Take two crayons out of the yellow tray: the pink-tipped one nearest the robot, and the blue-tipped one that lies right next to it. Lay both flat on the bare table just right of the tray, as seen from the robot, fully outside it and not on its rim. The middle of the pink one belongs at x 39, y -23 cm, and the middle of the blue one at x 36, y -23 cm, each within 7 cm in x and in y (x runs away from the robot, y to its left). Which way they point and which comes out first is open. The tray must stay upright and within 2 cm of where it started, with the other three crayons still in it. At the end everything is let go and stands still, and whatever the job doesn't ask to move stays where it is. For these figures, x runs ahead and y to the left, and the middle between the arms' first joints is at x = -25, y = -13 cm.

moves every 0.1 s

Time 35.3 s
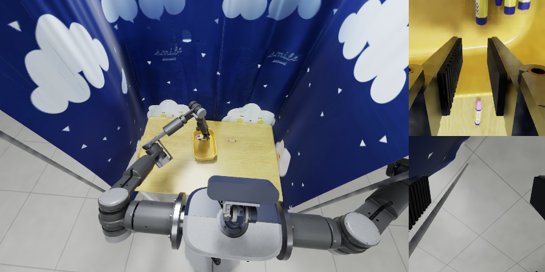C558 R645692342497600498581504559074e689668314 L503776419527596500503499600020e426707361

L499507500
L499506500
L499505500
L499505500
L499505500
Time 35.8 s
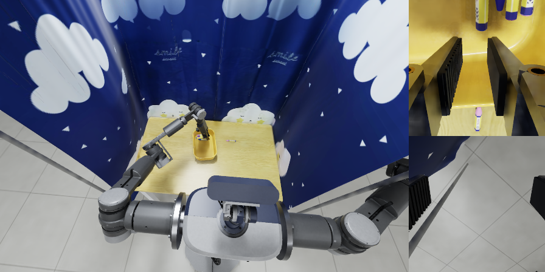C558 R645692342497600498581504559074e689668314 L503779419527596500503499600020e426708360

L499504500
L499504500
L500504500
L499503500
L499503500
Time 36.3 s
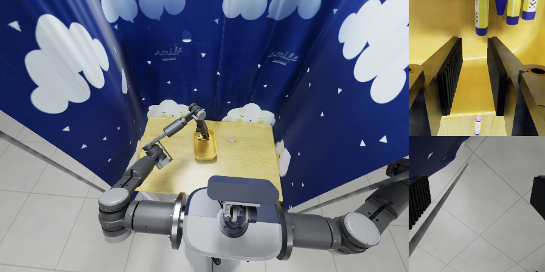C558 R645692342497600498581504559074e689668314 L503781420527596500503499600020e426708360

L500503499
L500502500
L500502500
L499503500
L499503500
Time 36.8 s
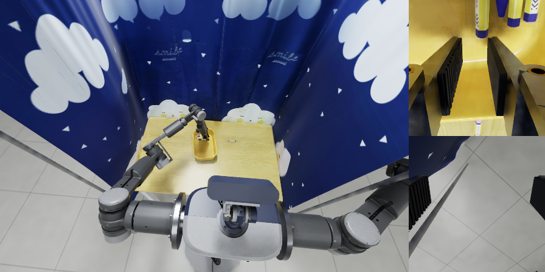C558 R645692342497600498581504559074e689668314 L503782419527596500503499600020e426709360

L499503500
L500502500
L500502500
L500502500
hold
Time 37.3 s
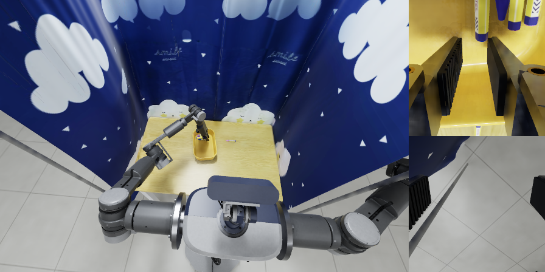C558 R645692342497600498581504559074e689668314 L503783420526596500503499600020e426709360

hold
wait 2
L499504501500500500508
L499508501500500500508
L499508501499500500507
L499506500
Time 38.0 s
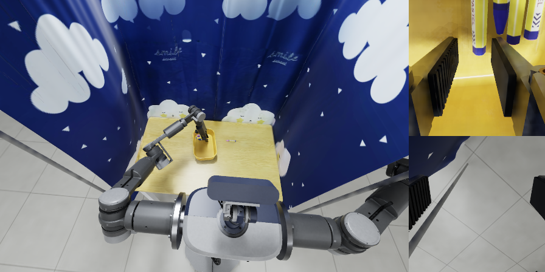C558 R645692342497600498581504559074e689668314 L501786420526597500503500600026e426710359

L500504500
L501504500
L500504500500500500494
L500503499500500500495
L500502500500500500474
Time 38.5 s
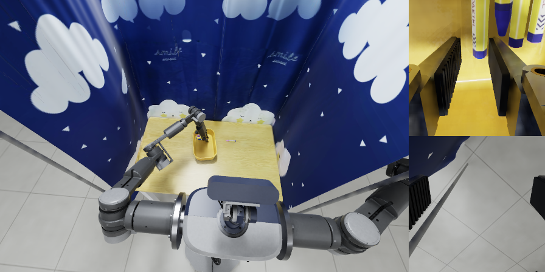C558 R645692342497600498581504559074e689668314 L501788420526597499503500600016e426710359

L500501500500500500479
L500500500500500500490
L500500500500500500491
L500500500500500500491
hold
L500494500
L500488500
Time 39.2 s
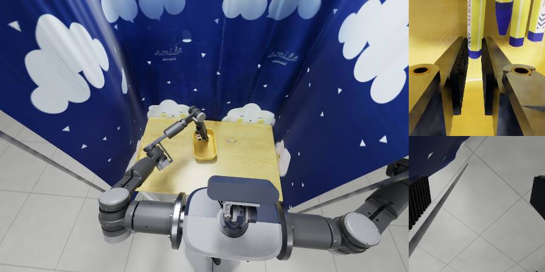C558 R645692342497600498581504559074e689668314 L501788420526596499503500600010e426710359

L500472501
L500459501
L501453503
L500454503
L500472502
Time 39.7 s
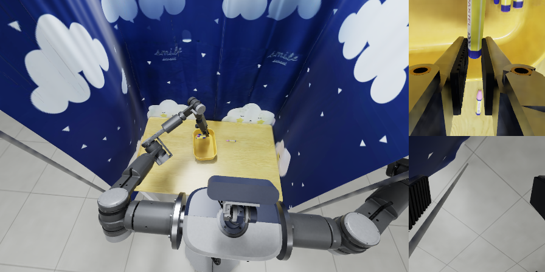C558 R645692342497600498581504559074e689668314 L502768420526596499504500600010e426703362

L501491502
hold
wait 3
L505500499501500500491
L512500498
L514500496502501500491
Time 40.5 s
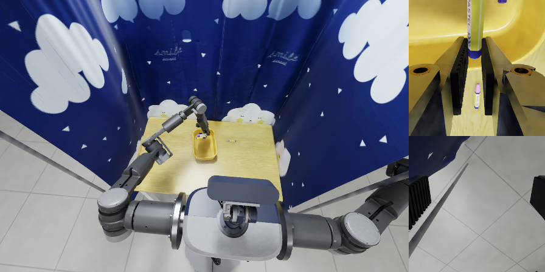C558 R645692342497600498581504559074e689668314 L504766420526596500503499600010e426702363

L515500496
L515500496
L515500496502500500491
L515500497
L513500496
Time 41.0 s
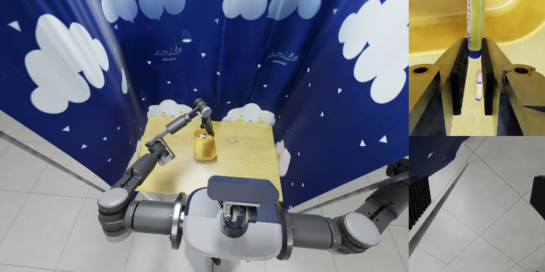C558 R645692342497600498581504559074e689668314 L511766418526596503504496600010e431703362

L513499497501501500491
L514500497502501500491
L515500496
L515500496502501500491
L515500497
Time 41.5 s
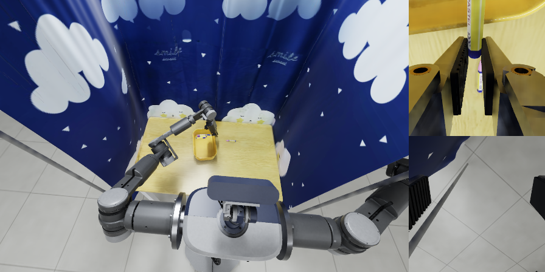C558 R645692342497600498581504559074e689668314 L517766417526596506505493600010e435703362

L514500496502500500491
L515500496e511505496
L514500496501501499491
L515500496
L514500497502501500491
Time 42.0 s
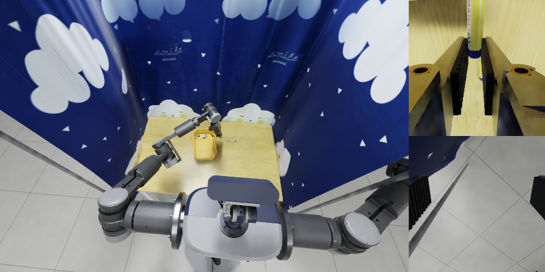C558 R645692342497600498581504559074e689668314 L525766415527596508505490599010e440704360

L515500496
L515500496
L514500496502500500491
L515499496e512505494
L515500496502501500491e513504494
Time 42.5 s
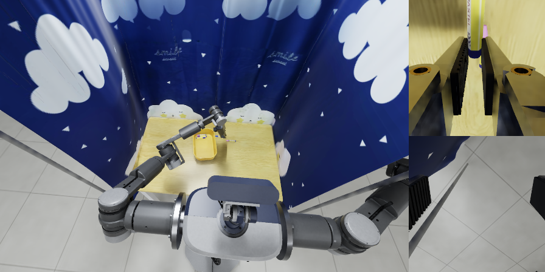C558 R645692342497600498581504559074e689668314 L533766414527596512506486599010e445704359

L515500495
L513501496501501500491
L514501497502501499491
L515501497
L514501496501500500491
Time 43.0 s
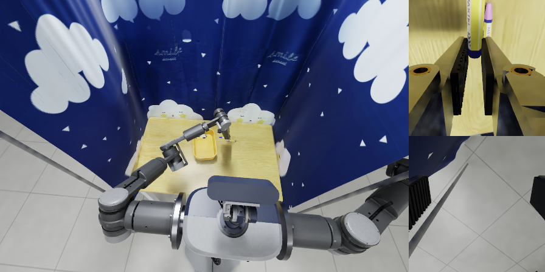C558 R645692342497600498581504559074e689668314 L540767412527595514507484598010e450705357

L514500496502500500491
L515501496502501500491e513505493
L514502496502501500491e514505492
L514501495
L511506496
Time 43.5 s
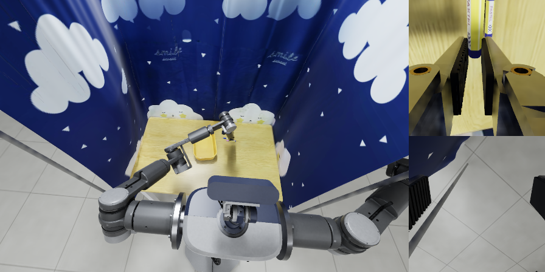C558 R645692342497600498581504559074e689668314 L546768410527595517507481598010e456706354

L509510497501500500491
L509512497
L508512497
L508511497
L508512498501501500491
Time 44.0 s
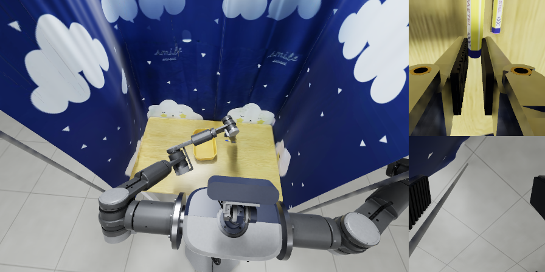C558 R645692342497600498581504559074e689668314 L551774409528594518507480598010e458706353

L506511499
L505509498
L502508499
L500509500
L500510500
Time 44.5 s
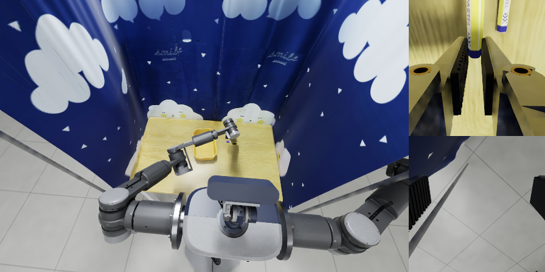C558 R645692342497600498581504559074e689668314 L553778409528594518508479597010e459706353

L500510500
L500508500
L500507500
L500507499
L500506499
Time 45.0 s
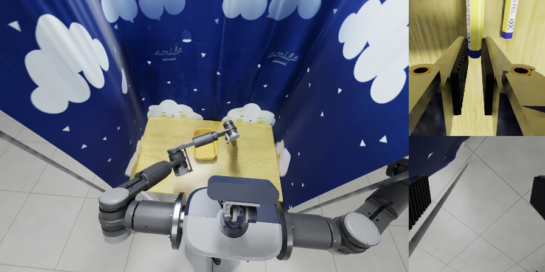C558 R645692342497600498581504559074e689668314 L553782409528594518508479597010e459707352

L500506500
L500505500
L500504500
L500504500
L500504500
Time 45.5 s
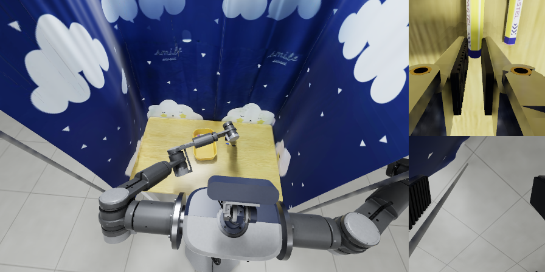C558 R645692342497600498581504559074e689668314 L553785409528594518508479597010e459707352

L500503499
L500503499
L500503500
L500503500
L500503500
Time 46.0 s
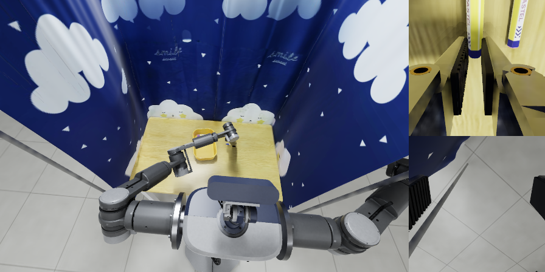C558 R645692342497600498581504559074e689668314 L553786409528594518508479597010e459708352

L500502500
L499502500
L500502500
L500503500
L500503500
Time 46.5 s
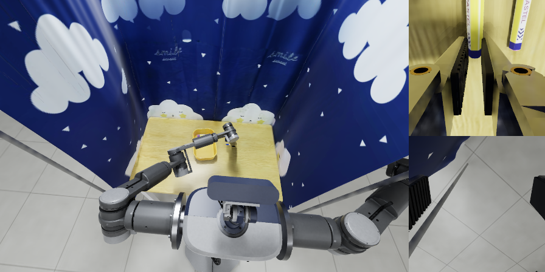C558 R645692342497600498581504559074e689668314 L553787409528594518508479597010e459708352

L500502500
L500502500
hold
hold
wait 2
L500500500500500500514
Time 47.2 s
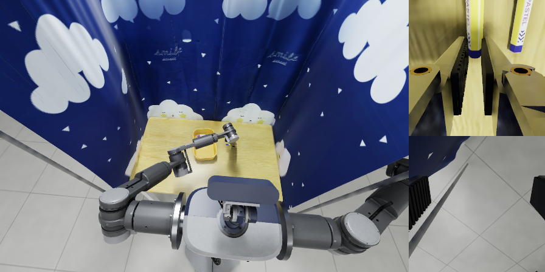C558 R645692342497600498581504559074e689668314 L553788409527594519508479597010e459708352

L500500500500500500512
L500500500500500500511
hold
hold
hold
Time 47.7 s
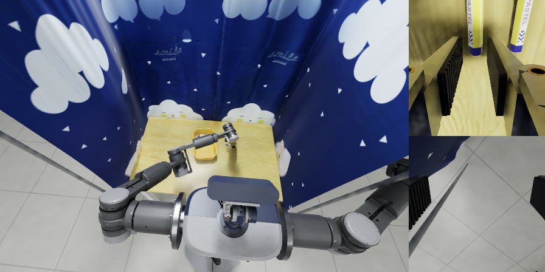C558 R645692342497600498581504559074e689668314 L553788409527594519508479597020e459708352

hold
L500489500
L500478500
L501462501501500500516
L500451501501500500516
L501448502500500500536
